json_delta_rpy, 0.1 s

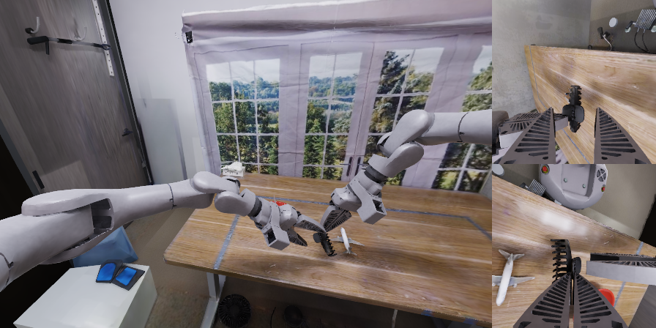R 567 -236 127, 14 39 -91, -11 92 38, 3. L 537 -189 122, 14 -80 -59, 13 60 -79, 73. Base. Camera 41 26 616, 91 1 -42, 0 -100 -1

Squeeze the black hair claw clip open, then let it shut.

{"right": {"position": {"x": 2.1, "y": 2.2, "z": 2.5}, "rotation": {"roll": -0.3, "pitch": -0.4, "yaw": 0.7}, "grip": 0.00}, "left": {"position": {"x": -1.7, "y": 24.7, "z": 3.4}, "grip": 0.62}}
